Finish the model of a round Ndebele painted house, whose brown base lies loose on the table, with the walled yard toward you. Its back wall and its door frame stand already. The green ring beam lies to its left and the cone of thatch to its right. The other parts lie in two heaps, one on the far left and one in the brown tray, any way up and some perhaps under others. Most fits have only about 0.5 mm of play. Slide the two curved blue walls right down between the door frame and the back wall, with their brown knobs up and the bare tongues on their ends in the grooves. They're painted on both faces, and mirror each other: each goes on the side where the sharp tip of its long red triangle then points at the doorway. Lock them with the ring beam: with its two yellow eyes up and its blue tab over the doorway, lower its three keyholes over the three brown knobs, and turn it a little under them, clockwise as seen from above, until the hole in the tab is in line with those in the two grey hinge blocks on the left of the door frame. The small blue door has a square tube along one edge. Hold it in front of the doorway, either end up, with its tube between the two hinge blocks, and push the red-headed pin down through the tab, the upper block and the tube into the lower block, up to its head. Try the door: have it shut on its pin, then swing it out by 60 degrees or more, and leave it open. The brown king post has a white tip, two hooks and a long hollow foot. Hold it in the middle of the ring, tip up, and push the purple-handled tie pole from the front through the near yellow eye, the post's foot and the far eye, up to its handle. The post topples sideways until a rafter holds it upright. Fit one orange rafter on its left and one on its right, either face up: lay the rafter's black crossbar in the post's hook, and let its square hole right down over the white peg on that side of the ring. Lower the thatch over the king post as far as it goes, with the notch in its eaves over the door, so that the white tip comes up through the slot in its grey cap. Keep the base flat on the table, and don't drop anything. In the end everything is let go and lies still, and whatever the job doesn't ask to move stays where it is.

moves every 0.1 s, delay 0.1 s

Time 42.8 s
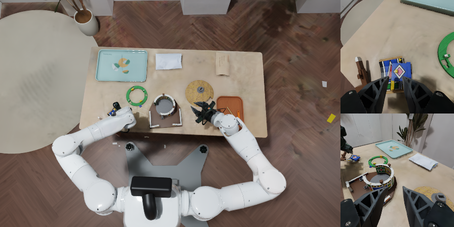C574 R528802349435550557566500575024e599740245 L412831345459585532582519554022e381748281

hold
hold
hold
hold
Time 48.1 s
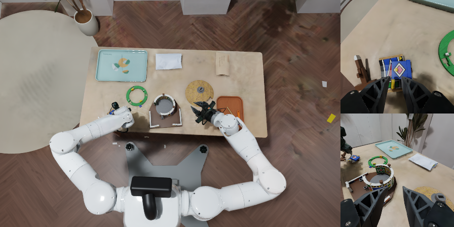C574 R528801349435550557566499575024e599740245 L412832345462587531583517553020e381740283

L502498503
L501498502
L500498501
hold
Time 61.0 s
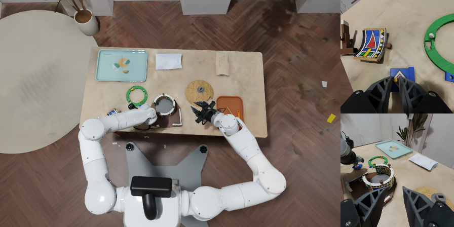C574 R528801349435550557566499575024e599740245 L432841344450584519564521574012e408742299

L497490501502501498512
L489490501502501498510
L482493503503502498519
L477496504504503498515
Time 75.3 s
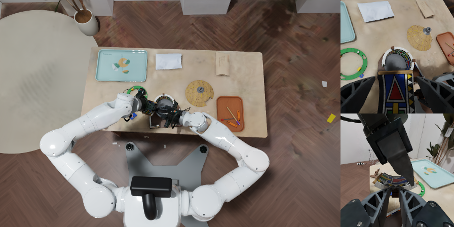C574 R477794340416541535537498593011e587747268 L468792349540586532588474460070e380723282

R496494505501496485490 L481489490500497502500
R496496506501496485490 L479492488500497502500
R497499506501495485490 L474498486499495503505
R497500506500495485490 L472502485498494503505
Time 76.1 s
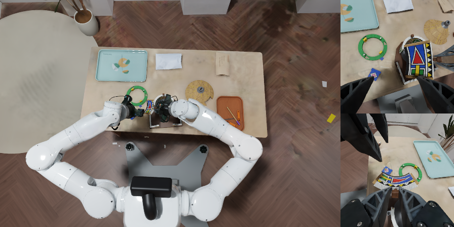C574 R475793344435572525521486597011e578736280 L448792340527590534594482472075e370723270

R499503504500497491490e488496510 L472512485499494503500
R498500503500498496490 L474512486499495503500
R500501502508488495490 L474514486498495503500
R500502501517477492490 L476514486498495503500
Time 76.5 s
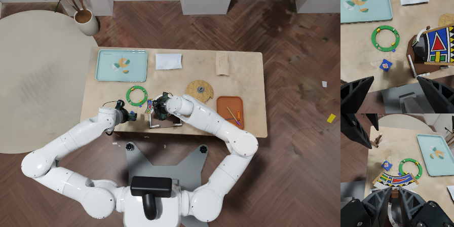C574 R474793346442578523509478597011e573733284 L436798334518592534597488481075e366726262

R501502499522469490490 L476516486499495503500
R500502498525464489490 L478516487499495503500
R501502499526463489490 L478517486498495503500
R501502498526463489490 L478518487498495503500
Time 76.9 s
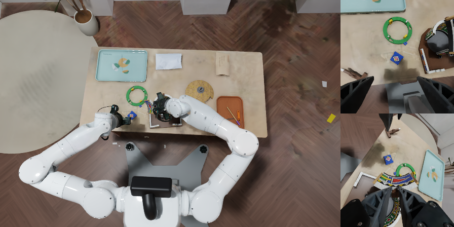C574 R474793346443579523464451579011e572728284 L427803330512593534599492487075e363728256

R501502498527463489490e501497499 L477520487498495503500
R500502498527463489490e501500499 L477521487499495502500
R500502498525463490490 L480520487499495502500
R500502498525463489490 L482519487498496502500
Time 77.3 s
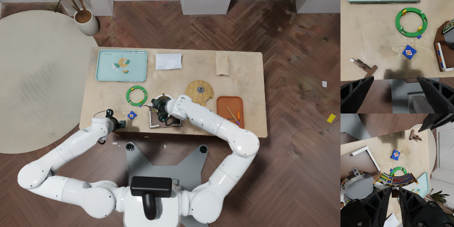C574 R474793346443579523424439522011e573725284 L418811326505594533600497493075e361731251

R501502500526463489490 L485516490498497502500
R500501499527462490490 L488514492499497501500
R501502499526463490490e503507499 L491510495
R501502499525464490490e502507499 L494507495499498500500
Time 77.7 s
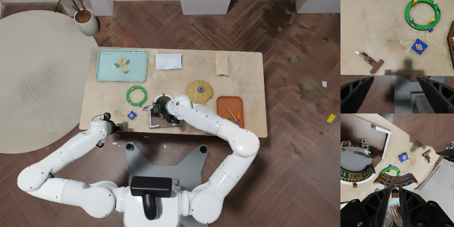C574 R474793346444579523425462446011e573724284 L412817323501595532600500497075e361732248

R499501499525464490490 L496503497
R500501499526464490490 L498501498
R501502499526462489490
R501502499526463489490
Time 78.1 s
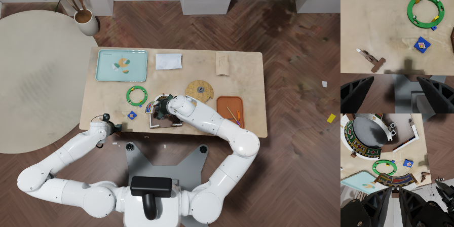C574 R474793346443579523466503406011e572723284 L411818322501595531600500498075e360733247

R501502499523468490490
R502503498519472491490
R501503500509485494490
R501503502501496495490
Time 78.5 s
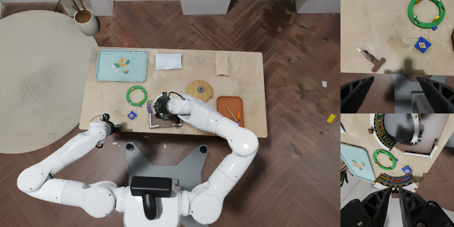C574 R474793346444579522505530405011e569718285 L411818322501595531600500498075e360733247

R500504502499497493490
R499505504499496490490
R498506505499494487490
R498507506498493486490
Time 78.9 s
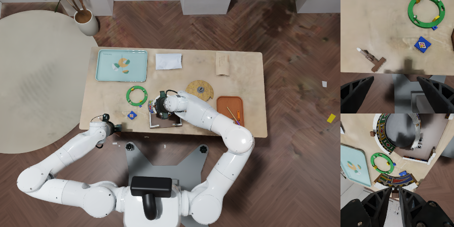C574 R474795346452586518513527405011e564715288 L411818322501595531600500498075e360733247

R499509507498493485490e467495513
R500510508498494485490
R497510506497494486490
R498512506496493485490
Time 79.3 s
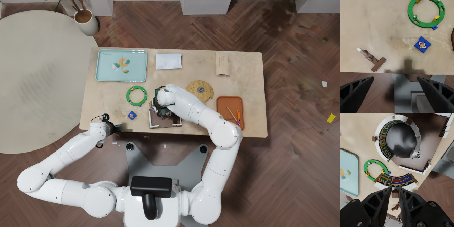C574 R473799348472595510529518406011e548713293 L411818322501595531600500498075e360733247

R499512507496493486490
R499512507497494488490
R500512505498496491490
R500510503498497493490
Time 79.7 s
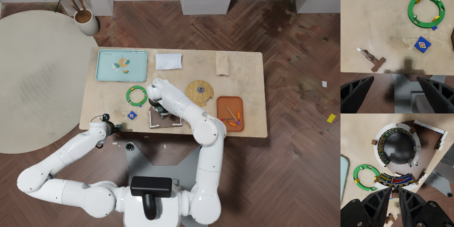C574 R472803350486599503539509408011e535713296 L411818322501595531600500498075e360733247

R501509503498497494490
R500509503498497494490
R501507502498498495490
R500506501499498496490
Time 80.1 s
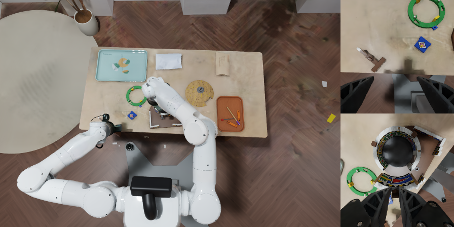C574 R472806351495600500544502410011e526716297 L411818322501595531600500498075e360733247

R501506501499498496490
R500505500499499497490
R500503500
R501502500
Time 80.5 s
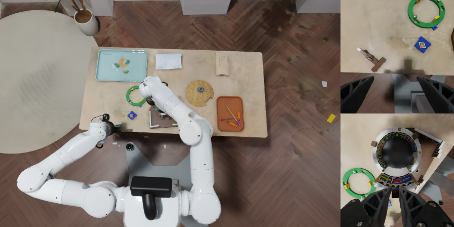C574 R472807352499600499546500411012e523718297 L411818322501595531600500498075e360733247

R502502500
R501502499
R501502499
hold
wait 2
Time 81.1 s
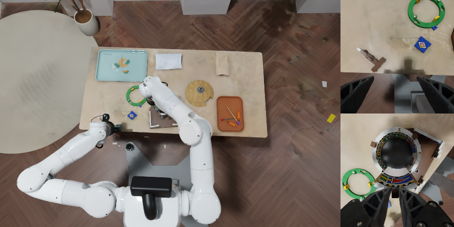C574 R472807352499600499546499411012e523718297 L411818322501595531600500498075e360733247

hold
R500501500
R500503500
R500505500501500499490
R500506501
R500505499
R500504500
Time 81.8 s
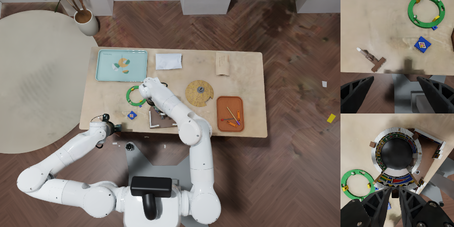C574 R472809352500600500546500411012e522719297 L411818322501595531600500498075e360733247

R500502500
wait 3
R500500501
R500501501
hold
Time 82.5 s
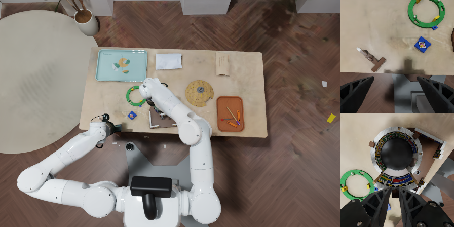C574 R472810352500600500545500411012e522719297 L411818322501595531600500498075e360733247

R500502501
R500503501
R500504500
R500504500
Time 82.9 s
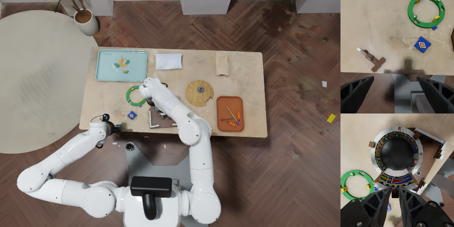C574 R473811352500600500545500411012e522720297 L411818322501595531600500498075e360733247

R499504500
R499502500
hold
hold
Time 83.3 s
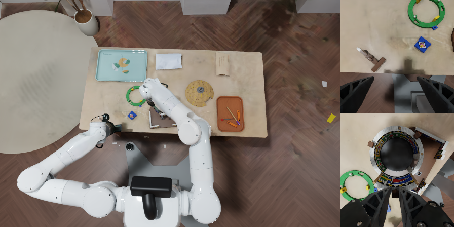C574 R473812352500600500545500411012e521721297 L411818322501595531600500498075e360733247

hold
R500504500500500499508
R500509500
R500516499
R501520499
R501513499
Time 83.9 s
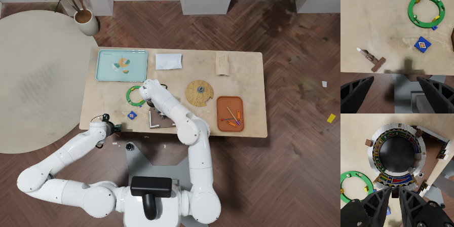C574 R472816352501600500546500411012e521723298 L411818322501595531600500498075e360733247

R501511500
R500513500
R500514499
R500508499
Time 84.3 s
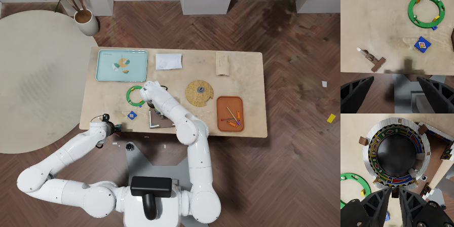C574 R472821352501600500545499411012e520726298 L411818322501595531600500498075e360733247

R500507499
R500507499
R500508499
R500508499
